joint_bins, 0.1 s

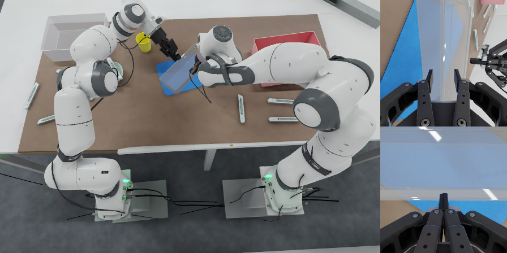R joints 14 10 21 -124 1 155 -13, 512 -12 91, 24 27 -93, 75 -66 0, 0. L joints -5 53 -20 -62 -32 87 30, 596 76 76, -54 -61 -57, -37 -43 82, 40. Camera -156 20 1026, 37 0 -93, -4 -100 -2

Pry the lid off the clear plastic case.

128 129 128 128 128 128 128 0 128 128 128 128 128 128 128 117
